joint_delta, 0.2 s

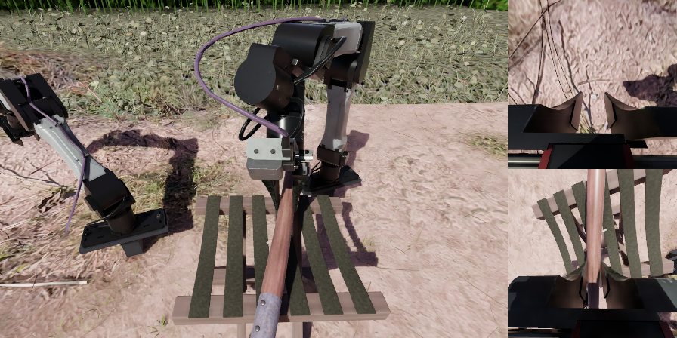R joints 126 101 105 -65 -17 -15, -268 -16 319, -52 20 -83, 52 85 -12, 26. L joints 33 145 125 -22 0 0, 538 662 139, 62 40 -67, 55 -84 1, 45. Camera -545 139 623, 76 -27 -59, -33 -94 0

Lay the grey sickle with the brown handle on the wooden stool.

R513495449645542520474 L500500500500500500499
